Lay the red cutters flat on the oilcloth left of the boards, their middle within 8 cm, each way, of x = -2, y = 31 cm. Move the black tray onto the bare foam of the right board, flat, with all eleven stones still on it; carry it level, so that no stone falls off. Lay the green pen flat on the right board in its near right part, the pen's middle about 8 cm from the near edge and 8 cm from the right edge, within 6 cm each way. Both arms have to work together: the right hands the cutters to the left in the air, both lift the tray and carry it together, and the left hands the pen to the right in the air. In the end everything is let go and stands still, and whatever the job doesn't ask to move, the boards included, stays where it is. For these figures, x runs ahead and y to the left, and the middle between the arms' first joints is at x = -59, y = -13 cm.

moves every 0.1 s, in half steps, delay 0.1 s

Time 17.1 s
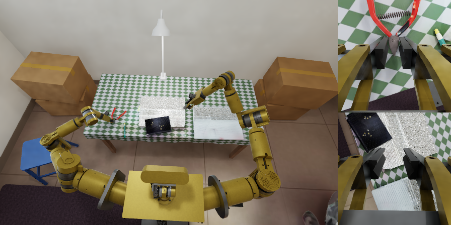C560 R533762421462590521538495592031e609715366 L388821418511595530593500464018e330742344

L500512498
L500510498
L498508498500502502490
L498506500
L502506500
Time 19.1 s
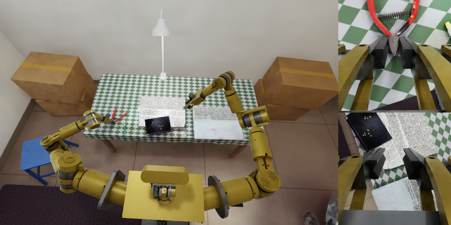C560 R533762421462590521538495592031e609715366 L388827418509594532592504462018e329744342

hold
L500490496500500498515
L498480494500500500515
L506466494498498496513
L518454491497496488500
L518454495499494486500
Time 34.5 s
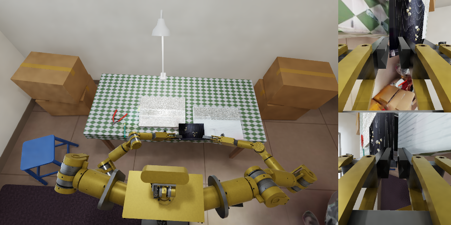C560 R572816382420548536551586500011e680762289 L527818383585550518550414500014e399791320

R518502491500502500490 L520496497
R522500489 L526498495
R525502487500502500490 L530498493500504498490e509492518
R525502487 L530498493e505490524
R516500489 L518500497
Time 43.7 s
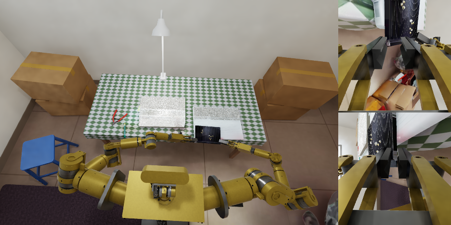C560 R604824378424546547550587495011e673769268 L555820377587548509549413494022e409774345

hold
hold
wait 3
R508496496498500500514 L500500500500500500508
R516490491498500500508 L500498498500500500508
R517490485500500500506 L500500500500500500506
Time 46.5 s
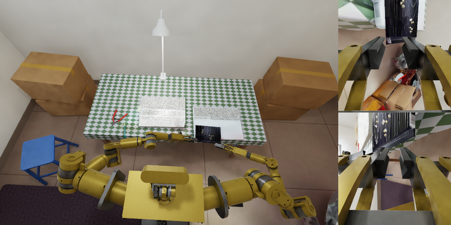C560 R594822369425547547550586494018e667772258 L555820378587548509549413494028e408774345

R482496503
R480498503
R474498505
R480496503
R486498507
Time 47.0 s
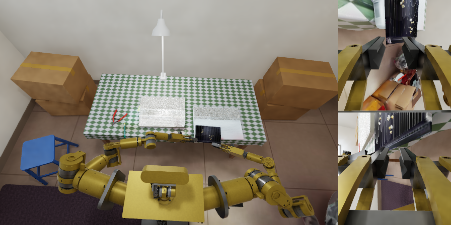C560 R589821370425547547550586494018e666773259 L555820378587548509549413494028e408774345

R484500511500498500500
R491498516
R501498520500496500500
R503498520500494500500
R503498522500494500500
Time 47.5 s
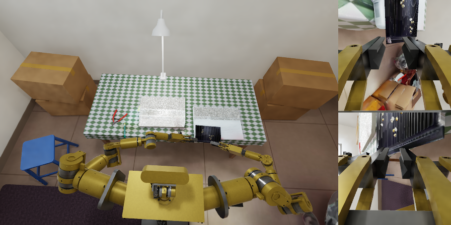C560 R587821373424546546550587495018e667774263 L555820378587548509549413494028e408774345

R505498522
R505498522500496500500e499508532
R503498520500494500500e499508534 Le494496508
R503496524502496500500 Le494496508
R505498522502496500500 L496500502
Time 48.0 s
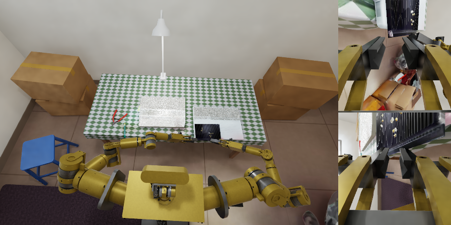C560 R588821378422547542550586497018e668775272 L555820378587549509549413494028e408773345

R505498520500496500500
R500478506 L500486500
R498456490 L498472500
R468442501 L464452504500498510500
R439436521 L432438507501496520500
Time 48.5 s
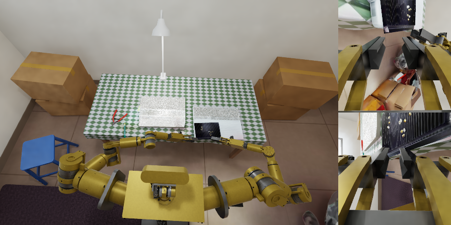C560 R587815380421547540550587497018e670773277 L553816377586550509551414495028e407772347

R425430531 L423426513501496522500
R421430533 L421424513501496522500
R437444529 L435440513503496516500
R453456522 L454454512503498512500
R477476513 L478476507500498506500
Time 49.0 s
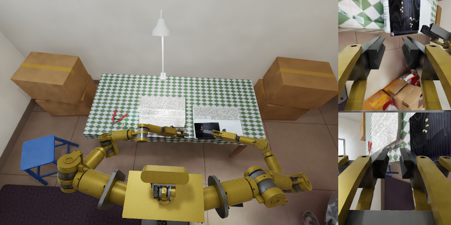C560 R570800387421547540550587497018e674770290 L534802379574566512567426497028e401763357

R494490504 L498488504
hold
hold
hold
hold
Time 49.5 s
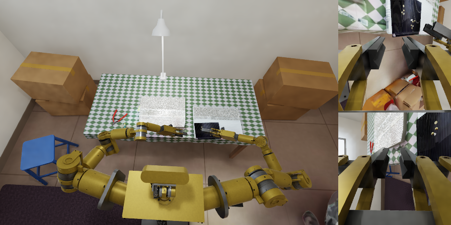C560 R568797388421547540550587498018e674769293 L532799380573567512568427498028e401761359

hold
hold
L476510509500500506500e490494506
L415540530501496520500e463486516
L336570555502492536500e425474525
L261582567502490550500e393462529
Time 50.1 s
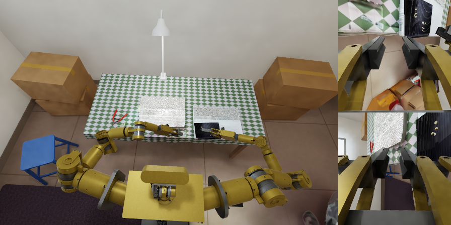C560 R568797388421547540550586498018e674769293 L519806383565575513575434499028e394759360

L205576567503488560500e375452524
L176558550499486562500e366446512
L175532526497484560500e370444498
L208508507496486552500e385448489
L269494492496490540500e409458484
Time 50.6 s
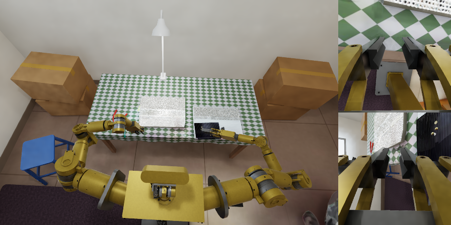C560 R568797388421547540550586498018e674769293 L441822393515598516598483509028e365748364

L360492492497492524500e445474488
L446494498498496510500e480488495
L490498500
hold
hold
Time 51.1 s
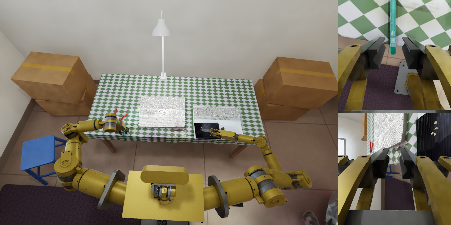C560 R568797388421547540550586498018e674769293 L415821392499599514599499514028e354742362

hold
R500500500500500500514 L500506500
R500502500500500500514 L500510500
R500500500500500500510 L498512500
L500512500
L498510500
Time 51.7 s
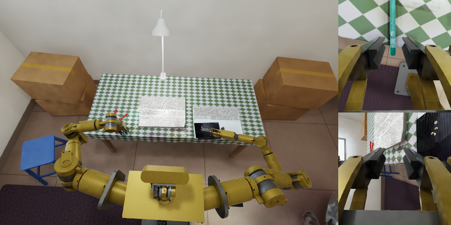C560 R568797388421547540550586498031e674769293 L415823392498599514599500513028e354743362

L498510500e502518492
L500508500e502518492
L504508496
L500506500
L498506500
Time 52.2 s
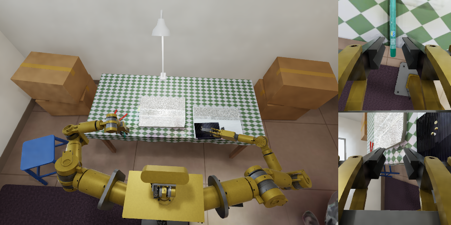C560 R568797388421547540550586498031e674769293 L415825392498599514599500513028e354745361

L498506500
L500506500
L500506500e502516494
L500506498e502518492
L502506496
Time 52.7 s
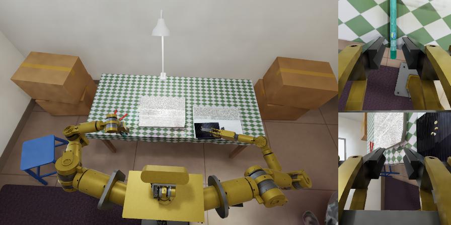C560 R568797388421547540550586498031e674769293 L415826392498599514599500513028e354747360

L500504500
L500504500
L500506500
Re492508500 L498506500
Re492510500 L498506500
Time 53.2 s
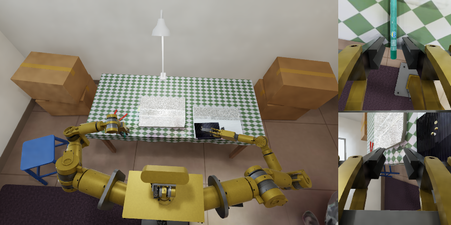C560 R568798388421547540551586498031e674769293 L415827392498599514599500514028e355748359

L500504500e502514494
Le504514494
L504502496
hold
hold
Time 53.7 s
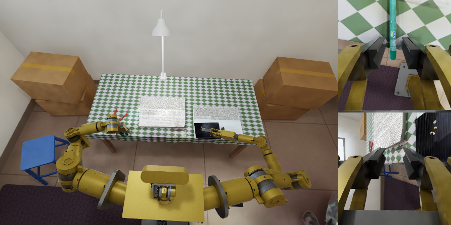C560 R568798388421547540551586498031e674769293 L415828392499599514599500513028e355750359

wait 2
L498500500500502500471
L500500500500502500471
L500500500500500500483
L500500500500500500491
L500500500500500500491
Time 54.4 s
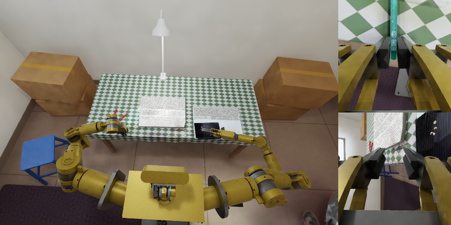C560 R568798388421547540551586498031e673770293 L415828392499599514599500513009e355750359

L500500500500500500491
L498488500
L498476500
L486464503502508500491
L474456505504514500491
L472464505506510500491e480496491
L476474505504506502491e486502491
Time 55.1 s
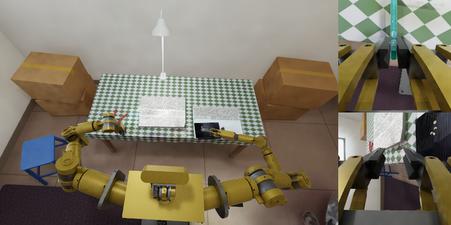C560 R568798388421547540551586498031e673770293 L412820392499599515600500506009e352747359

L490488498
L498496500
hold
hold
R500502502e498502502
R500504510496502502500e492506506
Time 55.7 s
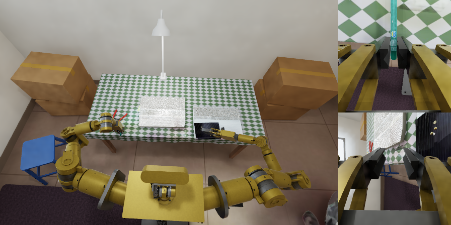C560 R568798388421547540551586498031e673770293 L410818392499599516600501504009e351747358

R499506522490508506500e485514513
R493510532484512511500e475520517
R488514539481512513500e467526525
R478514543479514515500e457530534
R464514546475514517500e450532542
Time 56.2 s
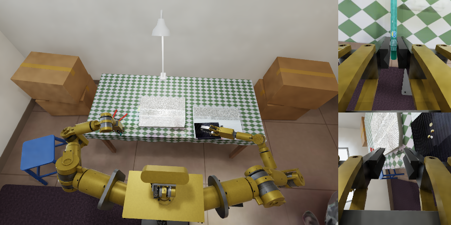C560 R566801395421547541543588482031e667774298 L410818392499599516600501504009e351747358

R450514544471512517500e440530555
R432510541467510517500e433526565
R409506536465506518500e425520575
R391502529465502518500e418512584
R375494520463498514500e412502590
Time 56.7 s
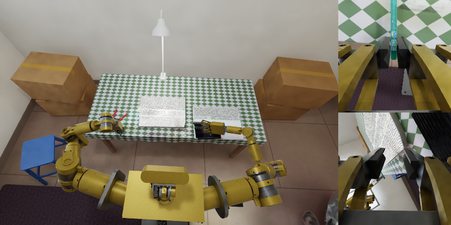C560 R550807405418547533527582449031e651780313 L410818392499599516600501504009e351747358

R362490506462494508500e406488596
R356480496466490501500e402472600
R355476482468488495500e400456600
R365472474469488487500e402442596
R381474471475488479500e402426592
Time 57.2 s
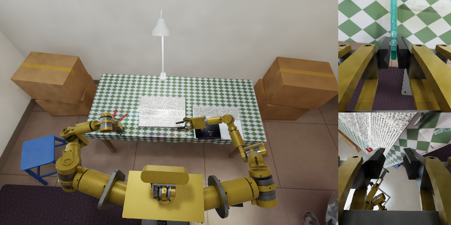C560 R516808403418556510529558424031e627774337 L410818392499599516600501504009e351747358

R401474472483490473500e406414584
R425476477489492466500e411402574
R448474490496496462500e415394564
R474478503502502458500e420390552
R497474518506506458500e428390539
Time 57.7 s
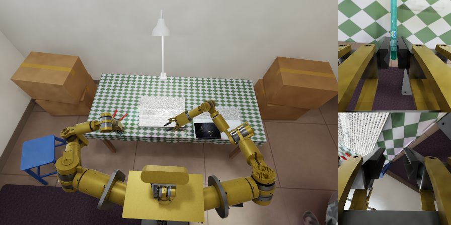C560 R498806397439579497545532417031e604751356 L410818392499599516600501504009e351747358

R509464534512510461500e435392527
R526460545516514461500e445398518
R536456552518516465500e450404508
R536450554521516471500e460416504
R538450550519516475500e468428497
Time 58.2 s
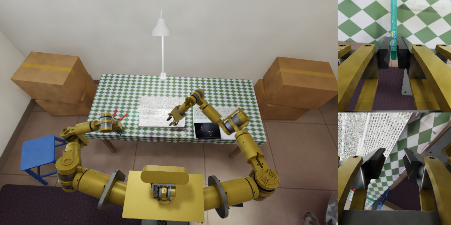C560 R505799407471595513543525413031e589726362 L410818392499599516600501504009e351747358

R534454543517514481500e472442495
R523464533513510485500e482458495
R515478519508504492500e486474497
R502490506e496490498
hold
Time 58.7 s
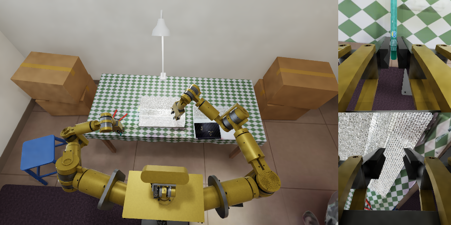C560 R512790415486596526538529412031e584714361 L410818392499599516600501504009e351747358

hold
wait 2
L514500503500506498491e504498504
L551500514502520496491e525494517
L597496526504534496491e554486534
L640490532506548496491e582476546
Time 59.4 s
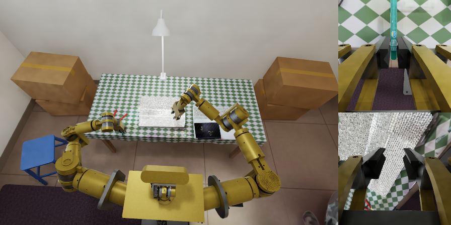C560 R512790416486596526538529412031e584714361 L416818394502599517600499494009e355746360

L670480537512562497491e602464552
L686470538518568499491e616450551
L690460538522570501491e624438543
L684454536526572505491e626428533
L672448535530568509491e623424521
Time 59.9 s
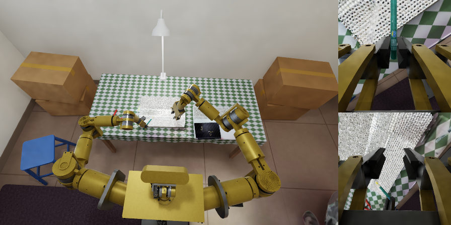C560 R512790416486596526538529412031e584714361 L457813403514596524582502442009e379736371

L652446531530560511491e612426507
L625450525528550509491e594436498
L593458518524536507491e568450495
L552472510514520505491e542470494
L520488503506508502491e518488497
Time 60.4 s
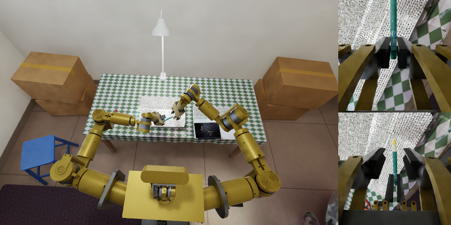C560 R512790416486596526538529412031e584714361 L494801410523589539540528413009e404719373

L506498500
hold
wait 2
L502490500
L504482500
L504478500498498502491
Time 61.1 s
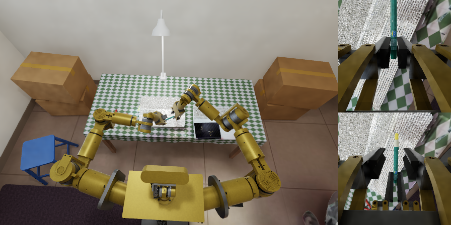C560 R512790416486596526538529412031e584714361 L496799411524589540538529412009e407717373

L506476500
L510474500
L508476498
L504486498
L502496500
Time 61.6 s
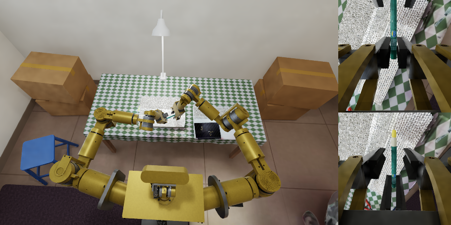C560 R512790416486596526538529412031e584714361 L497793410522589539539529412009e409713372

hold
hold
R500500500500500500469
R500500500500500500469
R500500500500500500482
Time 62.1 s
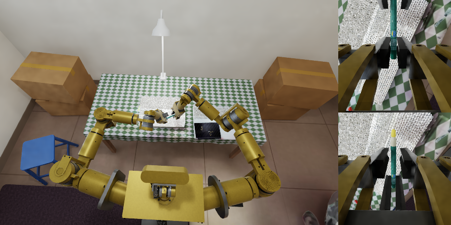C560 R512790416486596526538529412014e584714361 L497793410523589539539529412009e409713372

R502500500500500500491
R500500500500500500491
R500500500500500500491
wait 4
L498492496500500500523
L496484492500500500523
L487472487500500500519
L479464481
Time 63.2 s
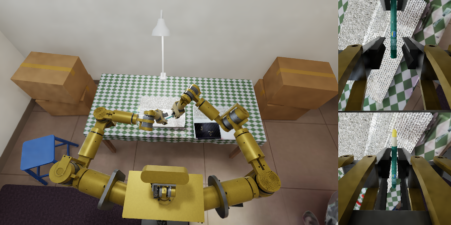C560 R512790415486596526538529412010e584714361 L497791409522589539538529412029e409712372

L477466483
L479472487
L488486493
L496496500
hold
